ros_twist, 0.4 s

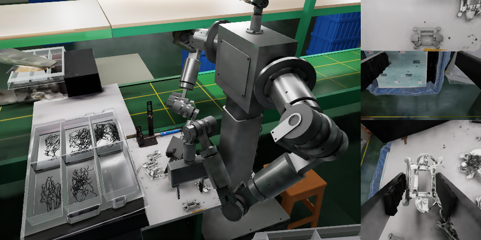R 355 90 78, 58 38 -72, 10 -91 -40, 39. L 317 254 111, 0 5 -100, -100 0 0, 94. Camera 608 947 985, -28 -78 -56, -94 34 0

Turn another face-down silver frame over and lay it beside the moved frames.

right_twist: {linear: {x: -0.036, y: -0.003, z: 0.059}, angular: {x: 0.74, y: 0.02, z: 0.02}}
right_gripper: {position: 0.026}
left_twist: {linear: {x: 0.000, y: 0.000, z: 0.000}, angular: {x: 0.00, y: 0.00, z: 0.00}}
left_gripper: {position: 0.093}
